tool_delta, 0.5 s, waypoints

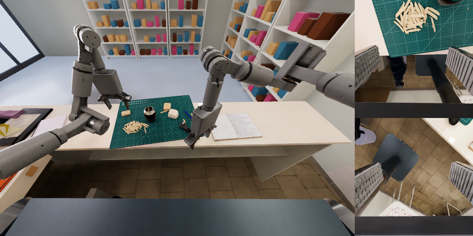R 96 454 275, -1 100 -1, 78 1 62, 81. L -295 427 454, 0 100 1, 100 0 -1, 81. Base. Head 0 48. Camera 671, 0 74 67, 100 -1 0

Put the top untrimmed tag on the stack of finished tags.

R500500500 L500500500 B524494500
